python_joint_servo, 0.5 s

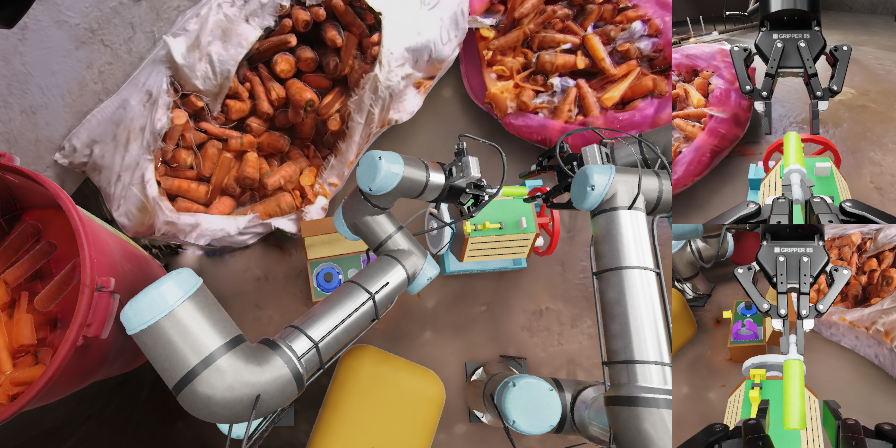R joints -96 -87 -101 -91 132 77, 436 -298 327, -4 67 -74, 100 6 0, 47. L joints 39 -79 107 -168 -119 -157, 430 -217 321, 5 -82 -57, -100 -6 0, 10. Camera 136 112 1256, 24 -1 -97, -2 -100 1
right.servo_j([-1.681, -1.520, -1.765, -1.586, 2.300, 1.341])
right.gripper.move(0.047)
left.servo_j([0.687, -1.371, 1.876, -2.932, -2.070, -2.747])
left.gripper.move(0.010)

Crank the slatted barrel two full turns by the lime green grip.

right.servo_j([-1.648, -1.512, -1.827, -1.508, 2.309, 1.386])
right.gripper.move(0.046)
left.gripper.move(0.000)
